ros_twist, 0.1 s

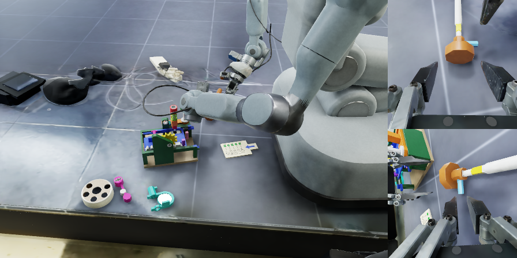R 223 -249 53, 52 58 -63, -18 -65 -74, 16. L 291 -176 59, -19 -70 -69, -96 27 -1, 60. Camera 368 863 873, -1 -76 -65, -100 2 0

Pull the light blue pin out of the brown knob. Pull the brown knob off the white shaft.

right_twist: {linear: {x: -0.009, y: 0.000, z: -0.001}, angular: {x: 0.00, y: 0.00, z: 0.00}}
right_gripper: {position: 0.015}
left_twist: {linear: {x: 0.004, y: 0.006, z: 0.001}, angular: {x: 0.02, y: -0.03, z: -0.03}}
left_gripper: {position: 0.060}
